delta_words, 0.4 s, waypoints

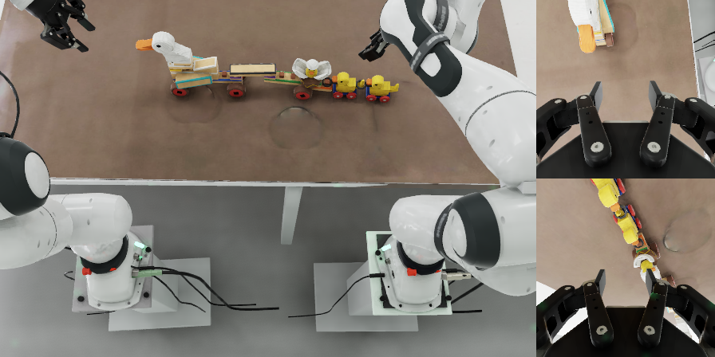R 245 934 712, -36 91 23, -55 -1 -83, 56. L -418 866 685, 41 91 -6, -14 0 -99, 57. Camera 1153, 0 93 36, 100 0 0

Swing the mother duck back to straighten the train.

R left 1 away 3 tipaway 0 open 1 L right 0 tipaway 0
